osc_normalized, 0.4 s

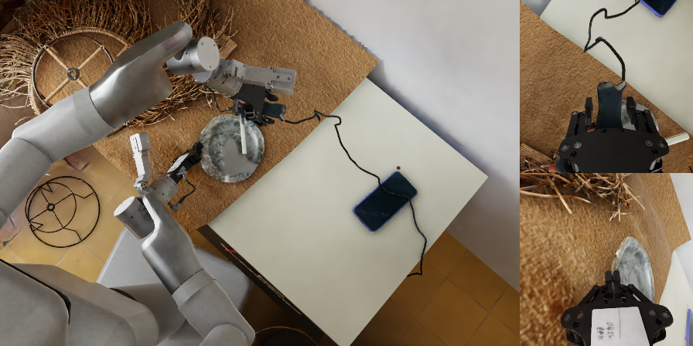R 442 39 28, 88 -6 -47, 35 -60 72, 2. L 556 -101 198, 17 -54 -82, -95 -31 1, 46. Camera 233 -234 1204, 18 9 -98, 44 -90 0

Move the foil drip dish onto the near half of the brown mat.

[0.003, -0.002, -0.001, 0.000, 0.000, 0.000, 0.63, 0.000, 0.000, 0.000, 0.000, 0.000, 0.000, 0.98]
